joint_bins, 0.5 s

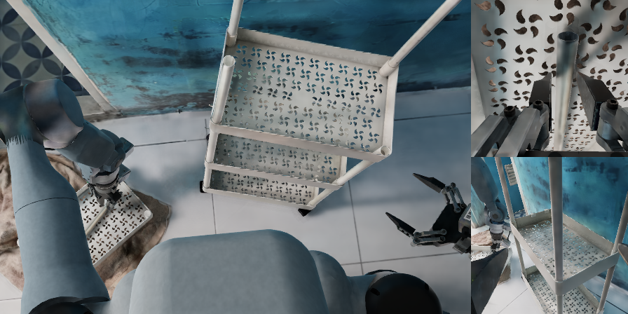R joints -150 56 84 114 63 22 -69, 180 -338 473, 67 71 -21, 71 -70 -10, 98. L joints 161 77 -35 -78 -125 27 3, 271 334 43, -31 23 -92, -65 -76 3, 23. Camera 83 -11 1395, 21 -2 -98, -10 -100 0

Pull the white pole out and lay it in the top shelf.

128 128 128 128 128 128 128 248 101 125 130 102 129 127 125 111
